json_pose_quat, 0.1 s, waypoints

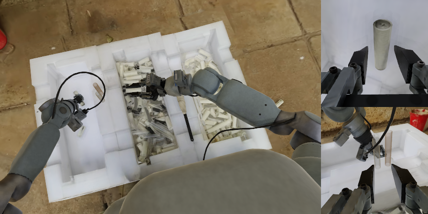R 444 83 299, 24 91 -34, 97 -26 0, 25. L 541 328 82, 49 -7 -87, -34 90 -26, 36. Camera 107 37 1185, 27 -6 -96, -23 -97 0
{"right": {"position": [0.444, 0.083, 0.299], "rotation": [0.351, -0.650, -0.497, -0.455], "gripper": 0.025}, "left": {"position": [0.541, 0.328, 0.082], "rotation": [0.242, -0.204, 0.944, -0.088], "gripper": 0.036}}

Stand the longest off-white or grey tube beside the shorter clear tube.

{"right": {"position": [0.435, 0.045, 0.295], "rotation": [0.350, -0.651, -0.497, -0.454], "gripper": 0.044}, "left": {"position": [0.539, 0.328, 0.079], "rotation": [0.239, -0.204, 0.945, -0.087], "gripper": 0.000}}
